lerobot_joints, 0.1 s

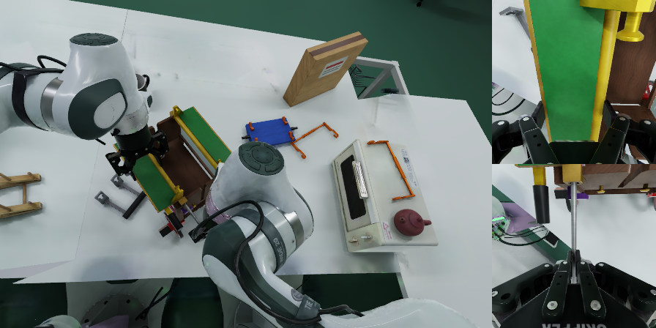R joints 24 -21 20 -131 22 111 -2, 265 -16 222, -14 18 -97, 60 -77 -23, 7. L joints -26 -4 -1 -114 -13 99 -57, 425 149 222, -25 -12 -96, 61 -79 -6, 72. Camera 150 11 868, 43 -18 -89, -2 -98 19
{"right_j1.pos": 23.9, "right_j2.pos": -20.6, "right_j3.pos": 20.2, "right_j4.pos": -131.5, "right_j5.pos": 21.9, "right_j6.pos": 111.4, "right_j7.pos": -1.8, "right_grip.pos": 8, "left_j1.pos": -25.7, "left_j2.pos": -3.7, "left_j3.pos": -0.8, "left_j4.pos": -114.4, "left_j5.pos": -13.3, "left_j6.pos": 99.3, "left_j7.pos": -57.1, "left_grip.pos": 82}

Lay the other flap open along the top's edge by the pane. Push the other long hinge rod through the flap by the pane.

{"right_j1.pos": 23.9, "right_j2.pos": -20.7, "right_j3.pos": 20.1, "right_j4.pos": -131.7, "right_j5.pos": 22.1, "right_j6.pos": 111.4, "right_j7.pos": -1.9, "right_grip.pos": 0, "left_j1.pos": -25.7, "left_j2.pos": -3.9, "left_j3.pos": -0.8, "left_j4.pos": -114.4, "left_j5.pos": -13.0, "left_j6.pos": 99.5, "left_j7.pos": -57.3, "left_grip.pos": 36}
